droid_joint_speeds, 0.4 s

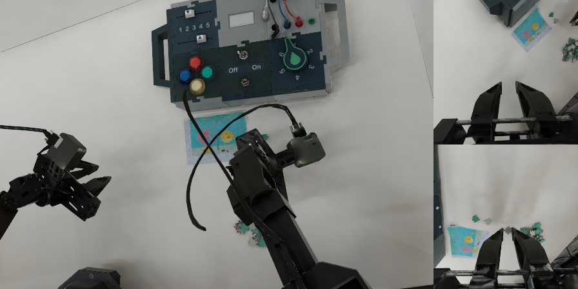R joints 37 26 23 2 45 102, 289 -59 44, -7 1 -100, -91 -41 6, 16. L joints 4 -11 51 -23 37 57, 282 266 137, 24 -22 -94, -61 -79 3, 30. Camera 292 -200 859, 7 29 -95, 2 -96 -29

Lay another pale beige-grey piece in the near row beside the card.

[-0.12, 0.12, -0.16, -0.05, -0.05, 0.36, 0.85, 0.00, 0.00, 0.00, 0.00, 0.00, 0.00, 0.56]
